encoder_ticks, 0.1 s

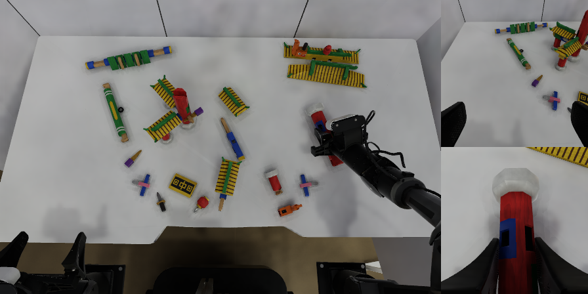R joints -6 99 -35 -47 -22 28, 385 -281 33, 71 23 -67, 31 -95 0, 30. L joints -1 1 -31 1 62 -1, 111 307 214, 87 -2 -50, -1 -100 1, 100. Camera 121 4 750, 29 0 -96, 0 -100 0
1983,3172,1651,1514,1797,2371,30,2035,2064,1696,2059,2758,2034,100

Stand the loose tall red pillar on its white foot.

2034,3124,1635,1531,1861,2209,0,2035,2064,1696,2059,2758,2034,100
